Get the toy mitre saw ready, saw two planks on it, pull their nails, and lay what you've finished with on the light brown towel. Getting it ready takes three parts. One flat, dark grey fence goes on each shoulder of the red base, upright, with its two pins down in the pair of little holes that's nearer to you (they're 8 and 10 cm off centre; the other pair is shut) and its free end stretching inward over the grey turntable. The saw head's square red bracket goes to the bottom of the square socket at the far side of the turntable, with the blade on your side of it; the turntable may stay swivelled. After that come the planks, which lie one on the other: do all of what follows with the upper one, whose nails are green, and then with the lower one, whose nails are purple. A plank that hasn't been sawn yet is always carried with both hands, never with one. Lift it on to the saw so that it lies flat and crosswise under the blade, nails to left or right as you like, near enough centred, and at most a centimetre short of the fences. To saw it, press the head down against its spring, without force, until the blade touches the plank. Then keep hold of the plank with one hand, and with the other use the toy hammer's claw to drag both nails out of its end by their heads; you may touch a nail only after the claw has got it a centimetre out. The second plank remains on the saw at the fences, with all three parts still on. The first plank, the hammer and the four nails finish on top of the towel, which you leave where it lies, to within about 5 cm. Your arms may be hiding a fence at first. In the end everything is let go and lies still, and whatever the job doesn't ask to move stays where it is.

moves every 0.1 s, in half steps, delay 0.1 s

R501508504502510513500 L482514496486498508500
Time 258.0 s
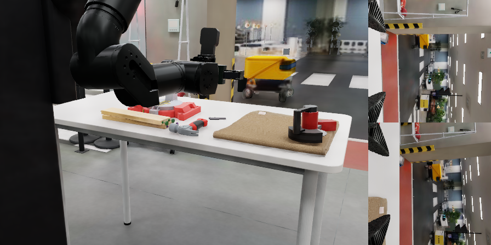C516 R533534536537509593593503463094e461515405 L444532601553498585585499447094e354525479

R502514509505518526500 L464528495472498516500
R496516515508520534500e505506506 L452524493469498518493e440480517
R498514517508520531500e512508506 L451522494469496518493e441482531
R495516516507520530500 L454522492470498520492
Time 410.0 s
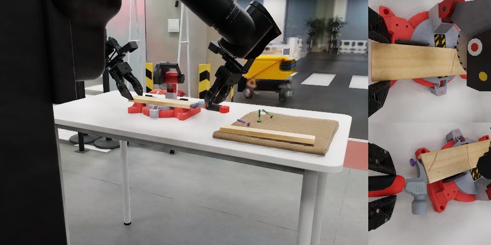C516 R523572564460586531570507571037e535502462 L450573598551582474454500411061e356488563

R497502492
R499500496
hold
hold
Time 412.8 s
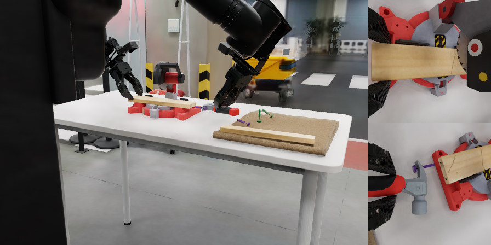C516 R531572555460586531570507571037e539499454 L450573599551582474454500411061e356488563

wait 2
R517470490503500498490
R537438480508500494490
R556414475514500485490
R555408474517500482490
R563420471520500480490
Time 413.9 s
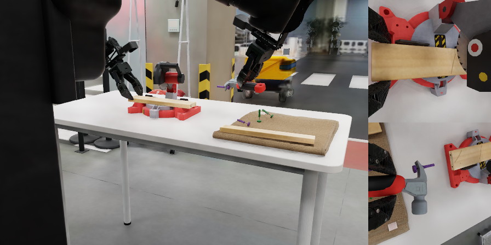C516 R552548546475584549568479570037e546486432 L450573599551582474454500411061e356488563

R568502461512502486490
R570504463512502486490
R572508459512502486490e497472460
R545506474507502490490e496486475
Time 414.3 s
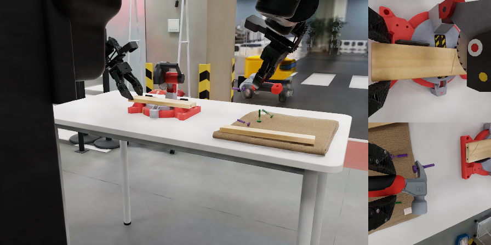C516 R565548539483581557565466568037e547479423 L450573599551582474454500411061e356488563

R542518473507502490490
R551522475513500488490
R561532465510502487490
R552544469509502488490
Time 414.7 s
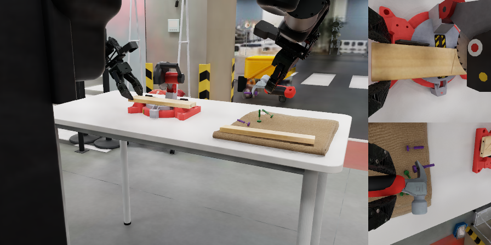C516 R575551535490577563562455564037e546477419 L450573599551582474454500411061e356488563

R544554475510500487490
R538562477512500489490
R520542483506502495490
R518536487507502492490
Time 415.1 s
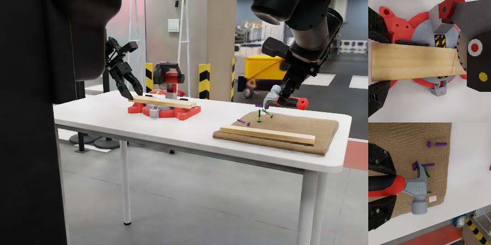C516 R583560530496572569558445561037e544481417 L450573599551582474454500411061e356488563

R518532491513500488490
R515542484510502490490
R511534484507502492490
R503516490515500486490
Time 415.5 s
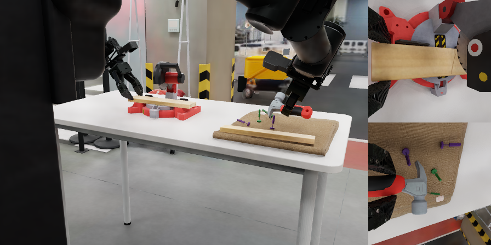C516 R587566528502567574554437556037e542485417 L450573599551582474454500411061e356488563

R496506491523500478490
R488504487524500475490
R484502485525498476490
R485500486526500475490
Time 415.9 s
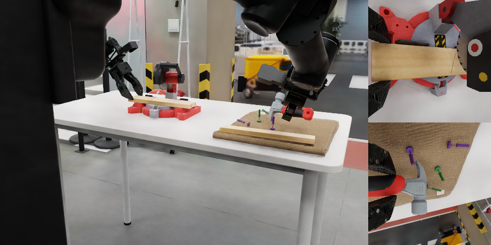C516 R587566527512553584542421544037e539487413 L450573599551582474454500411061e356488563

R488502487525500474490
R486500488525500474490
R490498487526502475490e467540490
R493504490513502488490e476528495
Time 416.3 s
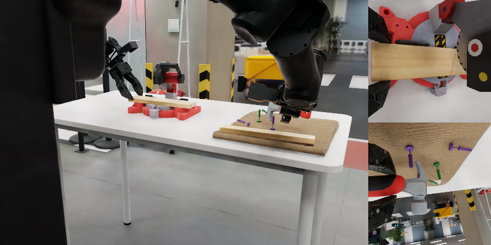C516 R584564525519532593524407528037e535491410 L450573599551582474454500411061e356488563

R499504496
R503494500
R500498500
hold
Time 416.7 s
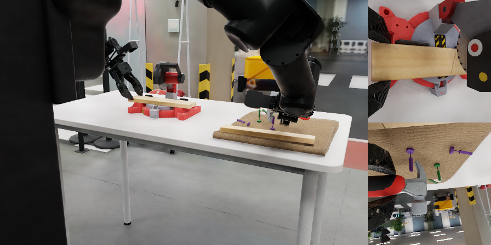C516 R584565524521529593521405524037e532493409 L450573599551582474454500411061e356488563

hold
hold
R500472500 L500500500500498500524
R501444502 L500500500500500500524
R504450502496504511490 L491478504500500500522
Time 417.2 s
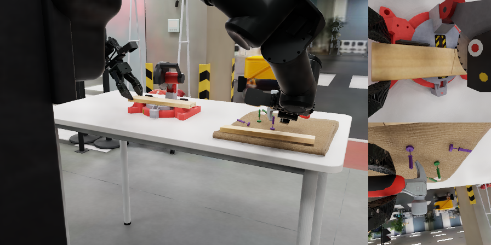C516 R584562524521529593522405524037e533491408 L450573599551582474455500411068e356487563

R504472502488508521490 L483458508499500498511
R504490502485510524490 L472442519
R505492504486510525490 L464440522
R504498502490508520490 L470452520
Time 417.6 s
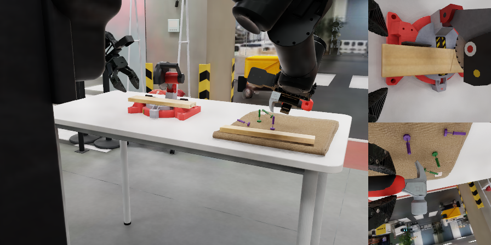C516 R585557525522539589537412530037e535485405 L445566601551582474455500411085e352484563

R505496504491506514490 L472454519
R504500502489508518490 L464450519
R508498504490508520490 L456444528
R505498504494504512490 L472462519
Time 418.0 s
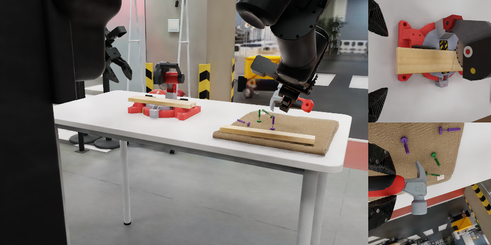C516 R586557525521549584551421533037e536482405 L437557605551582474455500411085e347480563

R509496506489508516490 L492484506
R514500505485512526490 L503496498
R517490512484512529490 L503496498
R517494510484514529490 L503498498
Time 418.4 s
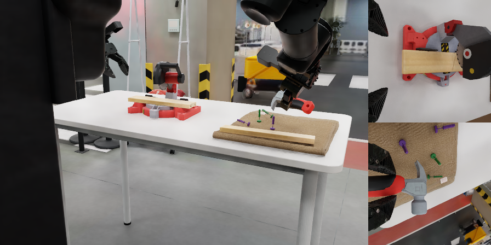C516 R588558525518560578566434536037e538481407 L434554607551582474455500411085e344478562

R517496510484514529490 L503498498
R516496511483512530490 L503498498
R519502508483512530490 L503498498
R520506510484514529490 L503498498
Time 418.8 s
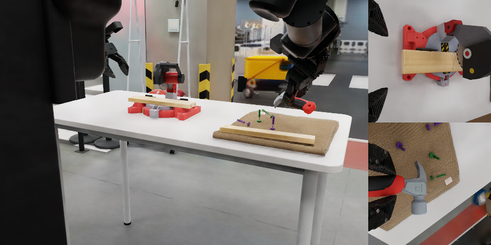C516 R591558526509573568582456536037e542480413 L434554607551582474455500411085e344478562

R517522510483516530490 L503498498
R513532510484514532490
R511544512484514532490
R513550510486514528490
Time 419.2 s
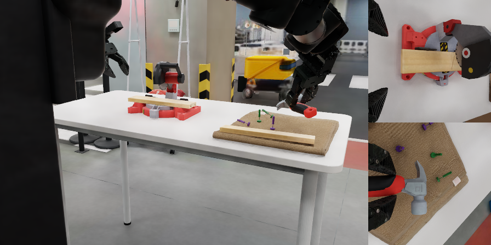C516 R594564526498582557593480532037e544485424 L435553606551582474455500411085e344478562

R506534511492510519490
R505528506494508515490
R505528504494506512490
R502532503494506512490
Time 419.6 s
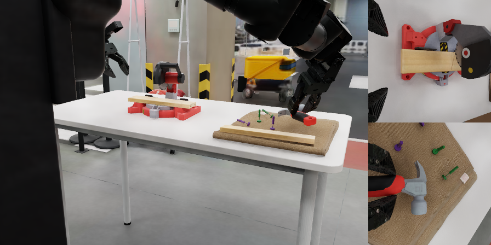C516 R595571527490585552596495526036e544491435 L435553606551582474455500411085e344478562

R502526503494504509490
R500520503496502505490
R500516503
R498516501
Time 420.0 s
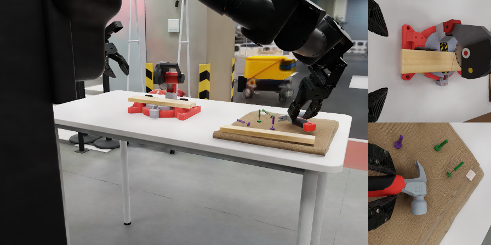C516 R596576528487586550597501524036e544493441 L435553606551582474455500411085e344478562

R498516501
R497516502
R497514502
R498508501
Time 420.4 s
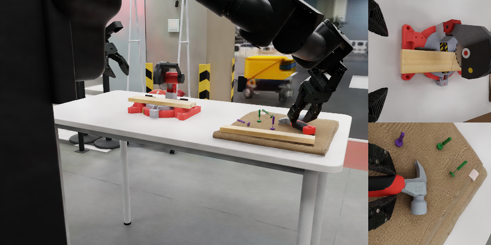C516 R596578528487586550597501524036e543494442 L435553606551582474455500411085e344478562

R497506500
R496506498
R496506498
R496504498
R496504498
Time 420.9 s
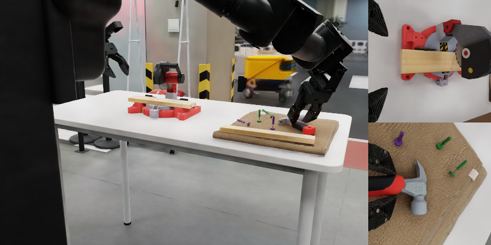C516 R596579528487586550597501524036e543494442 L435553606551582474455500411085e344478562

R498506497
R498506497
R499504498
R499504498
R498504497
R498506497
R498506497
R500504497498500501525
R500504497498500501525
R498506497498500501522
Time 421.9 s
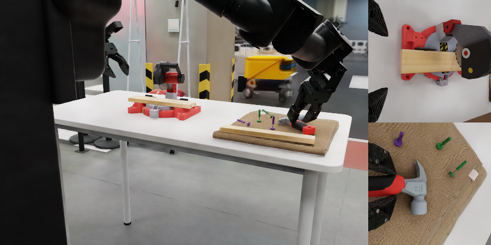C516 R596579528487586550597501524043e543494443 L435553606551582474455500411085e344478562

R496504501500500500511
R496504501
R497502500
hold
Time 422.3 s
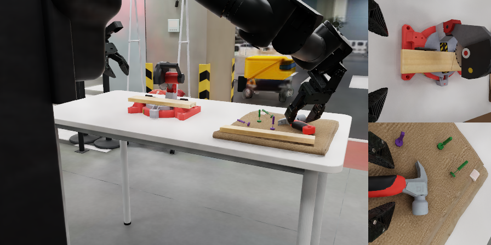C516 R596579528487586550597501524060e543494442 L435553606551582474455500411085e344478562

hold
R500474500
R499446498
R506422491
R506420481
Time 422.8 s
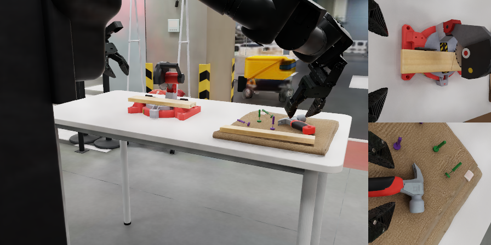C516 R595572528487586550597502524060e545491439 L435553606551582474455500411085e344478562

R512412469
R513406460
R511442472
R504482489
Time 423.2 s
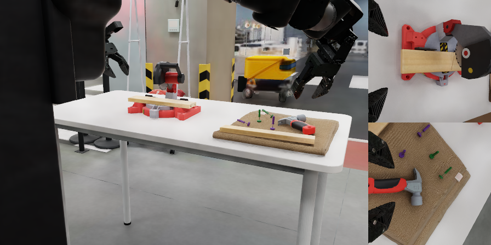C516 R598555522487586550597501524060e547483431 L435553606551582474455500411085e344478562

R493504498
R494504499
R497504500
hold
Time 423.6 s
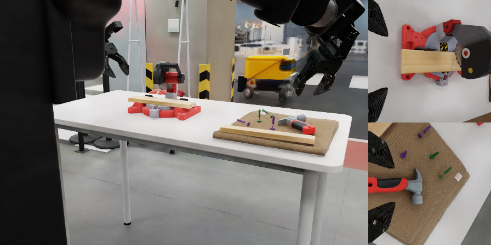C516 R598554521487586550597501524060e548482430 L435553606551582474455500411085e344478562

hold
hold
hold
hold
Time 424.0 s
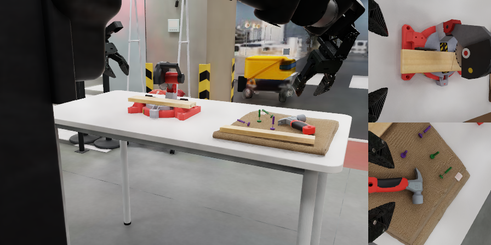C516 R598554521487586550597501524060e548482430 L435553606551582474455500411085e344478562

hold
hold
hold
hold
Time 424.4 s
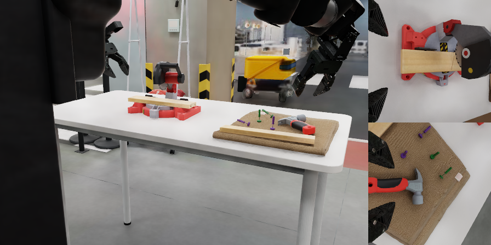C516 R598554521487586550597501524060e548482430 L435553606551582474455500411085e344478562

hold
hold
hold
hold
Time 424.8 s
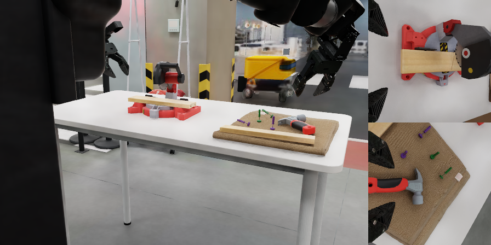C516 R598554521487586550597501524060e548482430 L435553606551582474455500411085e344478562

done
